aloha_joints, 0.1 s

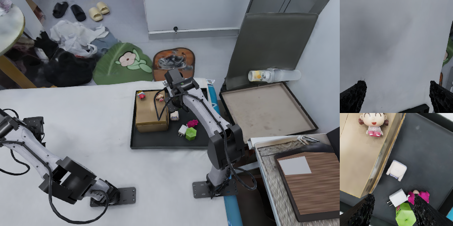R joints 23 98 91 -64 0 0, 355 -81 166, 28 11 -95, 37 -93 0, 51. L joints 52 86 88 -68 12 -46, 238 476 227, 40 18 -90, 91 4 42, 78. Camera -111 -38 959, 48 -2 -88, -8 -100 -2
[0.903, 1.496, 1.531, -1.186, 0.211, -0.797, 0.83, 0.394, 1.716, 1.580, -1.117, 0.003, 0.008, 0.54]

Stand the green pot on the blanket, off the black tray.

[0.903, 1.496, 1.531, -1.186, 0.211, -0.797, 0.83, 0.321, 1.544, 1.441, -1.060, -0.134, -0.241, 0.60]
